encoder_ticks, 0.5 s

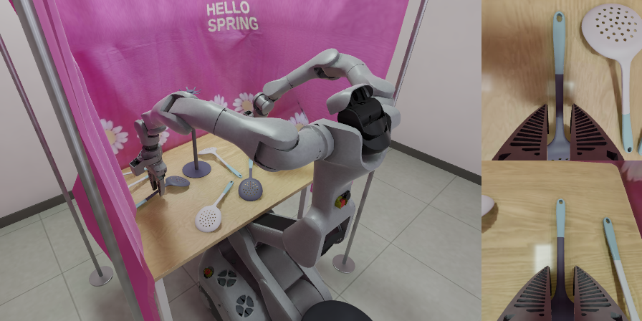R joints 22 -33 -136 -85 151 -23 -43, 632 -233 37, 35 -13 -93, -5 -99 12, 43. L joints -21 26 153 -57 121 -11 51, 632 322 35, 9 -1 -100, 99 12 9, 42. Camera -391 696 897, 63 -53 -57, -64 -77 0
2296,1668,498,1079,3768,1788,1562,43,1806,2339,3789,1396,3426,1920,2623,42

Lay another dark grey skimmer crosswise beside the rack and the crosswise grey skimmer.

2299,1667,499,1077,3769,1787,1561,0,1739,2352,3801,1351,3427,1907,2647,44
